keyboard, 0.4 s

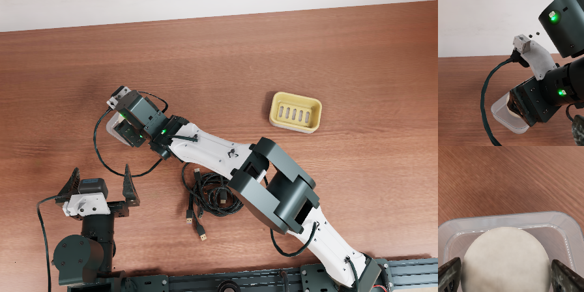R -229 744 333, -57 67 49, 65 -1 76, 65. L -239 619 156, -9 11 99, 99 5 9, 96. Camera 786, 0 95 32, 100 0 0

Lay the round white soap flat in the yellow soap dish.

R> d28 r41 w4 i2 e4 j3 x4 L> a6 f8 w30 k5 e4 j3 x11
